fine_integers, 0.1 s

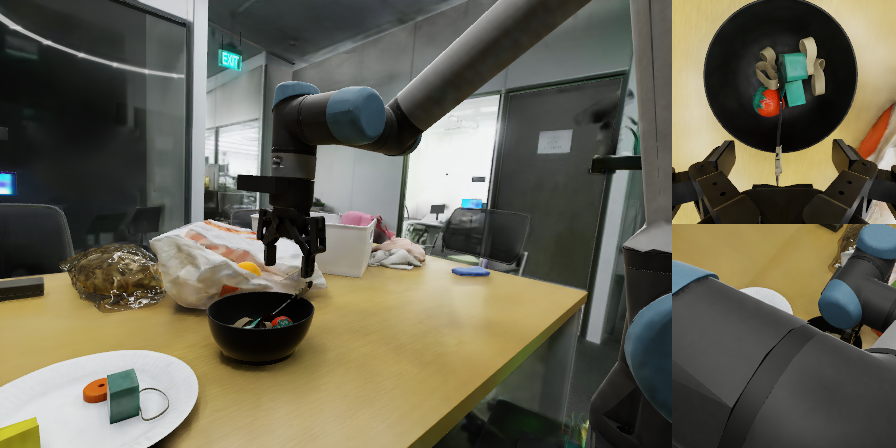R 506 107 126, 1 0 -100, 100 2 1, 85. Camera 95 492 276, 62 -77 -12, -77 -63 7
50645,10656,12567,22010,22363,72,8492

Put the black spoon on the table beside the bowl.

50479,10712,12070,22140,22329,7,4500
